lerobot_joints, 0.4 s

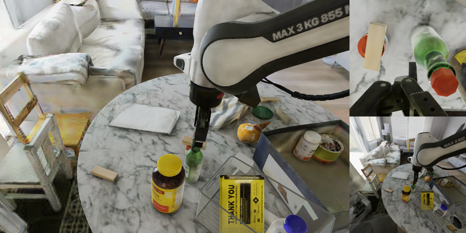R joints 10 28 0 -96 0 125 -35, 665 113 166, -1 0 -100, -69 72 1, 49. Camera 381 445 569, 59 -51 -62, -62 -79 6
{"j1.pos": 9.7, "j2.pos": 27.6, "j3.pos": -0.2, "j4.pos": -96.0, "j5.pos": 0.0, "j6.pos": 125.0, "j7.pos": -35.0, "grip.pos": 56}

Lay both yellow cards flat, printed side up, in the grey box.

{"j1.pos": 9.6, "j2.pos": 27.2, "j3.pos": -0.1, "j4.pos": -96.3, "j5.pos": 0.1, "j6.pos": 124.9, "j7.pos": -35.0, "grip.pos": 55}
